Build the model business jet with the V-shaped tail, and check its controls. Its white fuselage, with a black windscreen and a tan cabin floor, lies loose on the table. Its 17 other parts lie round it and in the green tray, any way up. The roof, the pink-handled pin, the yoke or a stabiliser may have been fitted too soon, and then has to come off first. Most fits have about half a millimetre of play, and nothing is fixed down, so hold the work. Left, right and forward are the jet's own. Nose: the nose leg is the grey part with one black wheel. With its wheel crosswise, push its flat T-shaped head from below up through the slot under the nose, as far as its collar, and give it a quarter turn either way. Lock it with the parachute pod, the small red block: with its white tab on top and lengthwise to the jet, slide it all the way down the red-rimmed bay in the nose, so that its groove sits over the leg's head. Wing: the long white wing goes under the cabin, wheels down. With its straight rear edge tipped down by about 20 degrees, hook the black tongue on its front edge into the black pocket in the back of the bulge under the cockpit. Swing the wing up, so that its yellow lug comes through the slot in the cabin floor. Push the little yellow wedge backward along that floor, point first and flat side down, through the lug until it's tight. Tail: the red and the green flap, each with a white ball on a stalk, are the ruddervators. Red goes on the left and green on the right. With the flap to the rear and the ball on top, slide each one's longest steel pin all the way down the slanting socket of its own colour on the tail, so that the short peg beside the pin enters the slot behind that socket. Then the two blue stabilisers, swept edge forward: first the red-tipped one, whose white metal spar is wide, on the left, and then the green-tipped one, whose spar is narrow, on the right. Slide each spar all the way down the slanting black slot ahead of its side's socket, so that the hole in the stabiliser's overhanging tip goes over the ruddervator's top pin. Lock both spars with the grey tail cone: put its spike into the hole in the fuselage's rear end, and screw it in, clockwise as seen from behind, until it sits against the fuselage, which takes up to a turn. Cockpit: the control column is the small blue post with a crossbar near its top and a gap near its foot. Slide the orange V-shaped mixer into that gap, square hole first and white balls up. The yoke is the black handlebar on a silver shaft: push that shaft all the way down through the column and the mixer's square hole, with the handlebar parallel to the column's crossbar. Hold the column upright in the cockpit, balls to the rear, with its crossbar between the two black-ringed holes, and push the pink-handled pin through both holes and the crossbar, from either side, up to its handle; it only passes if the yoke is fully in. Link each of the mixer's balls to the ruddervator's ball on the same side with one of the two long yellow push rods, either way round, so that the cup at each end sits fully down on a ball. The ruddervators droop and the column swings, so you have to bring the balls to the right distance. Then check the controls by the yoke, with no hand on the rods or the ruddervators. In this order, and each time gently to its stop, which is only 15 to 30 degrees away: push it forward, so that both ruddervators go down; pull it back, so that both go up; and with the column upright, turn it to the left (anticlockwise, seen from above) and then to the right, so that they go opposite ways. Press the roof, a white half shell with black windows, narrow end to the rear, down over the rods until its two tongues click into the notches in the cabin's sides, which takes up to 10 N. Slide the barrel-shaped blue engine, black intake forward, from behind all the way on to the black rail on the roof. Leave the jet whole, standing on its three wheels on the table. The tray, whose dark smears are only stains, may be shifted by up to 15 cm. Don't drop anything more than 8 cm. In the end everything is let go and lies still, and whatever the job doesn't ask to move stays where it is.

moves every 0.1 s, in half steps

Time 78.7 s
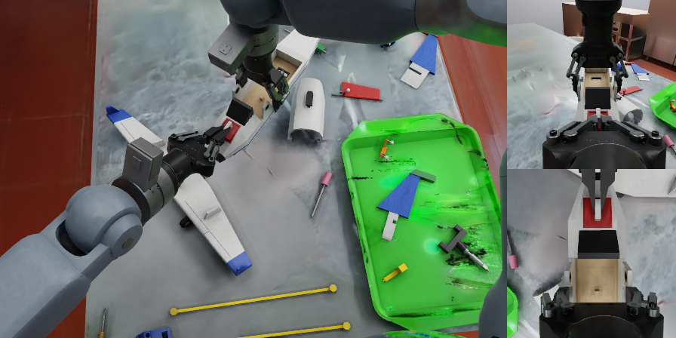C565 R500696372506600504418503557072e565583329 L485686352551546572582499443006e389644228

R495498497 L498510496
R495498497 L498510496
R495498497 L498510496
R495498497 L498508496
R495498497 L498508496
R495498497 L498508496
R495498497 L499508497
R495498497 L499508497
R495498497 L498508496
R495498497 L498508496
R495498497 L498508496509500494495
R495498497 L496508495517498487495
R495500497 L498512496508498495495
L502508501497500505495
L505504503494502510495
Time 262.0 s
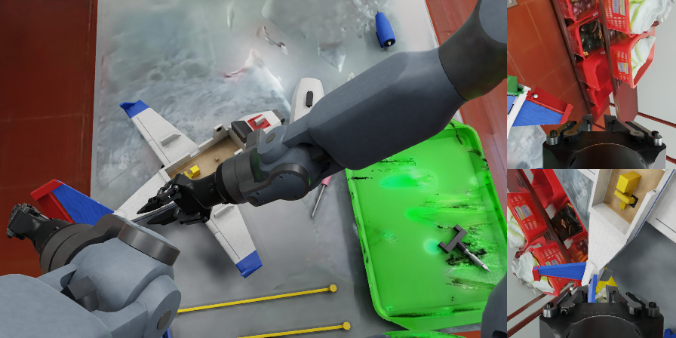C565 R448693314417554485554573458025e572588330 L418652304435559547442421520018e431538224

L561550526490516501500
L563550527491516499500
Re485488498 L561550526491516499500
Re483484497 L562550529491514499500e496538582
L562550529491514499500e486548583
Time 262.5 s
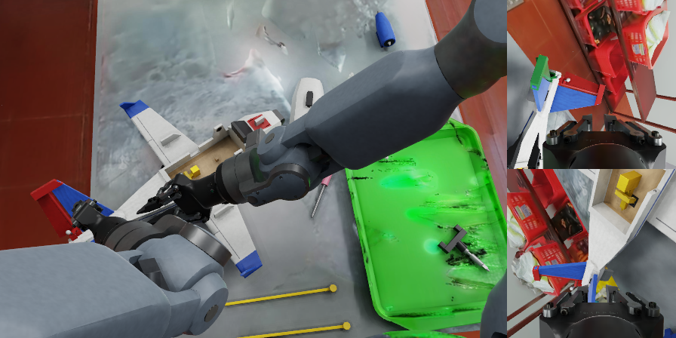C565 R448693314417554485554573458025e570586330 L433666310442564550446423535018e436542243

L565554528491514499500
L554542524493514500500
L543532522494512499500e489540548
L527520517497506498500e474536534
Re486488496 L520514513498504499500
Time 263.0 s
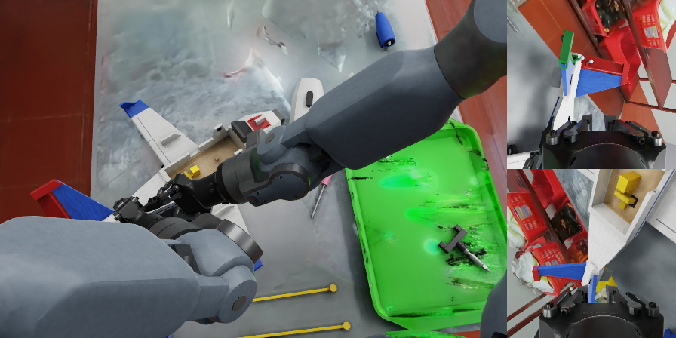C565 R448693314417554485554573458025e570586330 L444676314447568551449426544018e434551257

Re486488496 L511504509
L506498506
L501496506
L501496506
L501496506
L501496506
L501496506
L501496503
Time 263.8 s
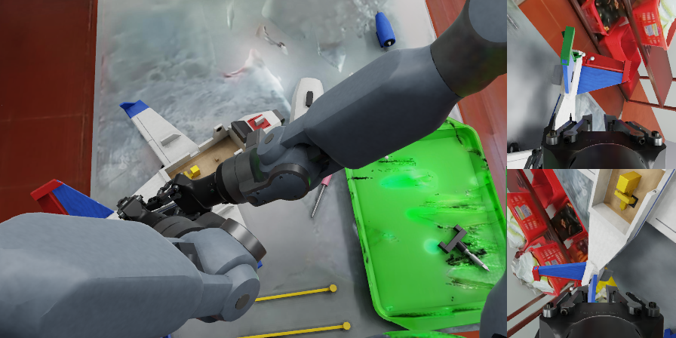C565 R448693314417554485555573458025e569584329 L445676314447568551450426545018e435553259

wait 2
R505492503494508499500 L498524485491500506500
R511484509489518498500 L492550467483500513500
R517474511483528497500 L489566458479500515505
R521468511477534495500 L488564459479500515505e518556563
R523464509476536497500 L490548470484500511500e501552548
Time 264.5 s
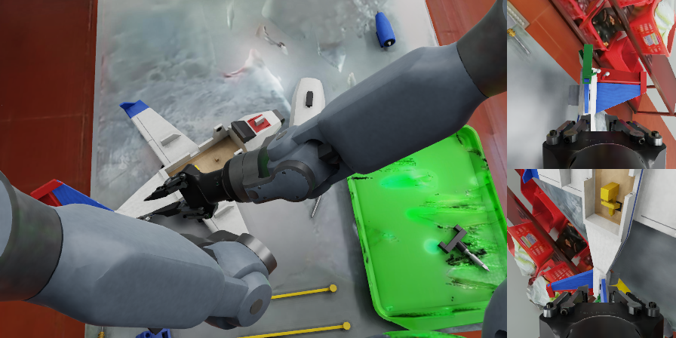C565 R452688319417555497544564437025e576582328 L443688307440568542458428556021e441560269

R523466509477536495500 L495534481490500505500
R522466506477534495500 L498514492
R521464508477534495500 L499504494
R523464509477536495500
R521464511479536496500 Le489510503
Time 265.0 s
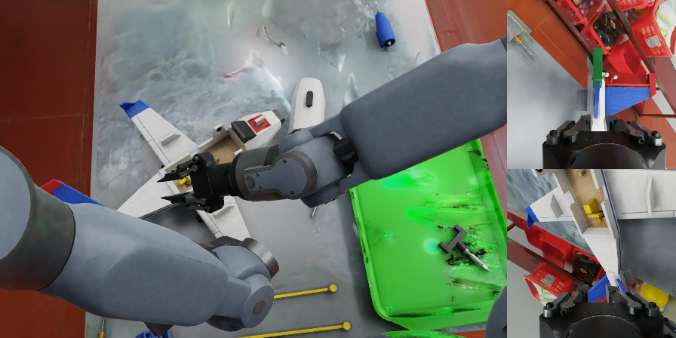C565 R458680323421560513520546413025e585579325 L442691305439568540460429558022e441563272

R521464511474542496500 Le489510503
R520464513470548495500 L499504497
R518464513465560495504
R518464516461570495500
R516464512459570494508
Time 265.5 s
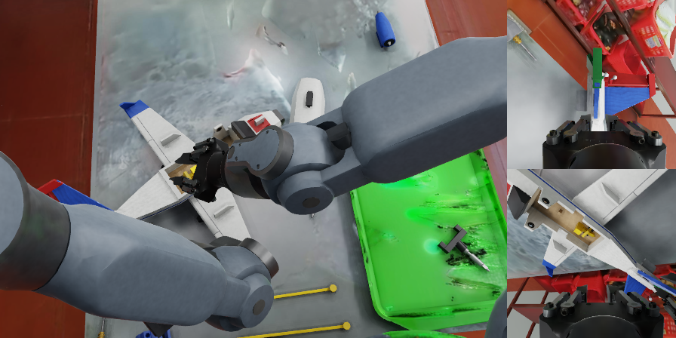C565 R465673327439573532469515406028e586577323 L442691305439568540459429558022e440564272

R514462516459572494506
R511460523460574496508
R512458526460574496505
R511462528462572497508
R504464528464570497506
